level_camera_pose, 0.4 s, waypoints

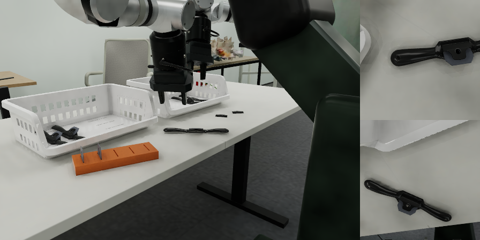R 59 142 970, -4 95 -32, 91 16 38, 37. L -20 180 777, 6 93 37, 98 0 -17, 52. Camera 307, 0 30 95, 100 0 0
R515536493496595468591516538037 L495545444506593537598500483052

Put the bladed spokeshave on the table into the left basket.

R514552523495599489577511563038 L495545444506593537598500482052
